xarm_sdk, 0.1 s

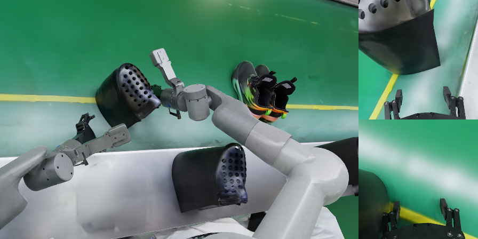R 536 -244 0, 45 21 -87, 42 -91 0, 70. L 399 -77 42, 50 -62 -60, -86 -44 -26, 70. Camera 157 203 926, 26 -51 -82, -16 -86 49
right.set_servo_cartesian([536.4, -244.4, -0.1, 180.0, -29.7, 24.6])
right.set_gripper_position(840)
left.set_servo_cartesian([399.3, -77.2, 42.0, -156.5, -49.1, -81.1])
left.set_gripper_position(850)

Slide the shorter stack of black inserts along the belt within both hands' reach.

right.set_servo_cartesian([534.0, -235.2, 0.0, 180.2, -29.6, 24.7])
right.set_gripper_position(849)
left.set_servo_cartesian([402.1, -72.1, 39.3, -157.2, -48.9, -79.7])
